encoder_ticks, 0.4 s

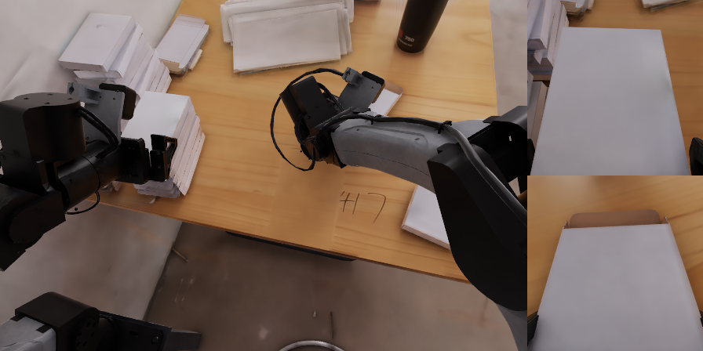R joints 41 140 96 -14 54 51, 490 -58 15, 77 -39 -50, -45 -89 1, 86. L joints -6 53 30 -16 -5 -4, 298 292 133, 78 0 -63, 0 -100 0, 97. Camera 63 1 546, 43 18 -88, 20 -98 -10
2520,3636,3146,1886,2658,2631,86,1978,2657,2392,1864,1990,2001,97

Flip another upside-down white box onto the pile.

2505,3568,3196,1738,2578,2665,83,1968,2651,2488,1773,1981,1998,98
